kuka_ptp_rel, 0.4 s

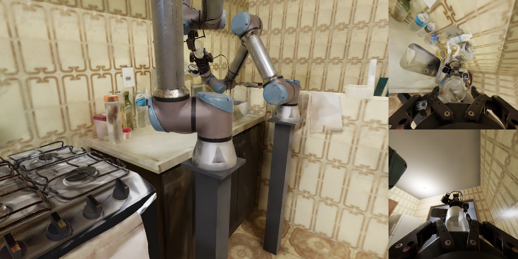R joints 85 -58 119 176 44 -228, 424 -95 603, -32 75 58, 92 38 1, 57. L joints 35 -100 113 -157 -101 -262, 404 -40 636, 30 -76 -58, 22 -54 81, 87. Camera -404 1016 546, 59 -76 -28, -79 -61 0

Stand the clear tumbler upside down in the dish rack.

R: GRIP(16.7)
L: PTP_REL {A1 0.88, A2 -2.73, A3 -0.63, A4 3.48, A5 -0.71, A6 0.53}
L: GRIP(87.6)
